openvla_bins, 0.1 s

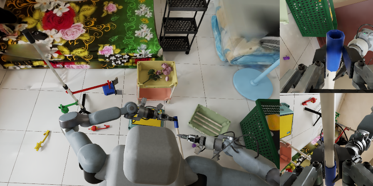R 242 263 1082, -88 -12 47, -46 -10 -88, 15. L 224 172 1101, 96 25 9, 15 -22 -96, 24. Camera 1535, 2 -45 -89

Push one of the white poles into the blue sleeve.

128 128 128 128 128 128 0 128 130 127 128 128 128 0
